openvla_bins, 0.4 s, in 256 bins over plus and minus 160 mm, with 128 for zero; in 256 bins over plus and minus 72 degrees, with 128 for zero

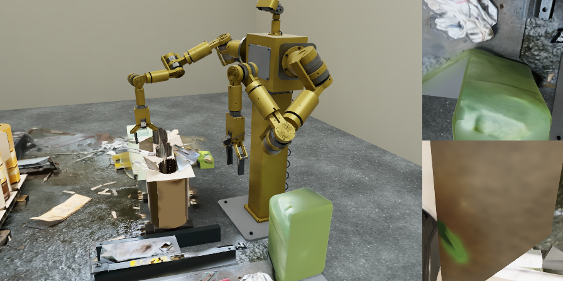R -385 16 2192, 3 90 43, -98 11 -16, 88. L 93 116 1440, 2 94 34, -35 -31 88, 91. Camera 1161, 0 -94 -34

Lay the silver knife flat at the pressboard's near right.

138 65 97 127 125 126 254 128 128 128 128 128 128 255
